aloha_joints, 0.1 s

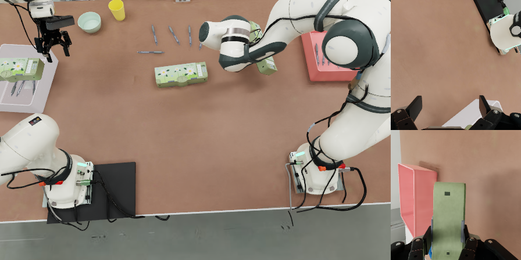R joints 24 23 20 -117 -48 99 -120, 456 -325 153, 16 -74 -66, -12 65 -75, 48. L joints 44 30 -49 -105 18 87 103, 453 548 191, -60 0 -80, -71 46 53, 89. Camera -247 -3 1105, 35 -2 -94, -5 -100 0
[0.768, 0.524, -0.858, -1.833, 0.314, 1.525, 1.800, 0.99, 0.427, 0.401, 0.341, -2.043, -0.845, 1.735, -2.101, 0.54]

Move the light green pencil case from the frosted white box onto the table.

[0.725, 0.579, -0.774, -1.718, 0.377, 1.427, 1.751, 1.00, 0.440, 0.396, 0.353, -2.092, -0.930, 1.787, -2.146, 0.09]
